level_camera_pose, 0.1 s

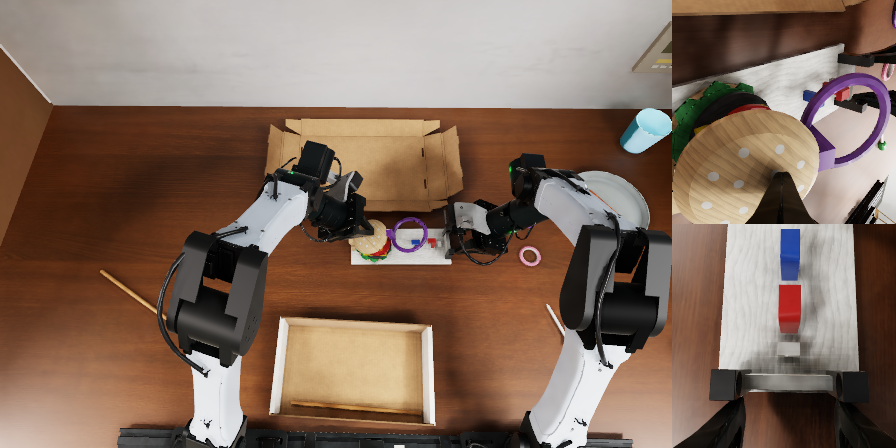R 244 839 349, -57 82 -1, 0 1 100, 45. L 55 788 352, 72 70 -3, 70 -72 -2, 0. Camera 868, -1 91 42, 100 1 0
R561710337443582499500501600045 L514697338572570497570428498000

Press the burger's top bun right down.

L513698337571570496570429499000
